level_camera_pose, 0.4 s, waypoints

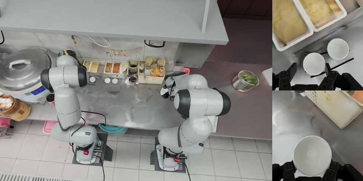R 274 1140 576, -32 90 29, 70 2 72, 65. L -480 1184 752, 16 96 25, 82 1 -57, 70. Camera 1221, 1 88 47, 100 -2 0
R568785394468590529570502572065 L380796438516596525582501443070

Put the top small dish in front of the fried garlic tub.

R551785394466591525560500580024 L379782428522596519567500426088
